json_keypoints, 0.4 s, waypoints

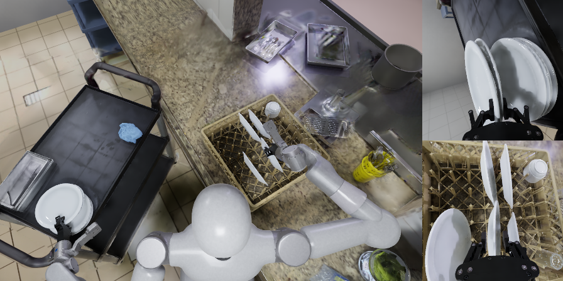R 442 -244 240, 59 12 -80, 45 -87 20, 29. L 141 670 157, 78 42 -46, -40 -23 -89, 14. Camera -91 37 1308, 47 -1 -88, -2 -100 0
{"right": {"points": [370.7, -259.0, 335.2, 430.9, -223.1, 234.8, 452.8, -265.7, 244.6]}, "left": {"points": [46.9, 620.1, 212.7, 134.2, 666.0, 142.3, 147.7, 674.0, 172.5]}}

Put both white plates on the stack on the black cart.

{"right": {"points": [364.9, -262.5, 328.3, 419.6, -231.2, 223.5, 440.8, -273.2, 232.9]}, "left": {"points": [41.6, 619.8, 197.0, 131.8, 667.3, 132.9, 139.7, 672.1, 150.7]}}
